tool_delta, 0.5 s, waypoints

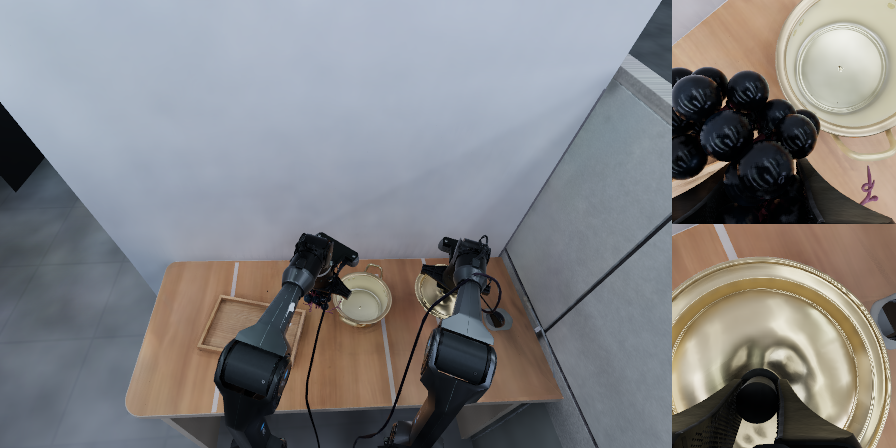R 319 801 483, 9 97 22, 93 0 -37, 22. L -11 779 468, 6 98 21, 83 6 -55, 34. Camera 952, 2 75 66, 100 -3 0

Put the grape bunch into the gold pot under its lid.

R500500500500500500478 L504500493500501499466
